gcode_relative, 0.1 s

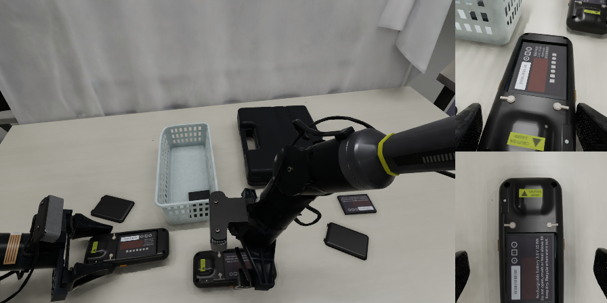R 202 -74 67, 1 35 -94, 100 -1 1, 99. L 248 172 34, 23 -82 -52, -97 -26 -1, 76. Camera -13 -37 516, 72 -6 -69, -9 -100 0

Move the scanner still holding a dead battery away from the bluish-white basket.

T1 G91 G1 X0.0 Y0.0 Z0.0 A0.0 B0.0 C0.0 S99.3
T2 G91 G1 X-0.3 Y0.1 Z2.8 A0.2 B0.1 C-0.1 S57.8
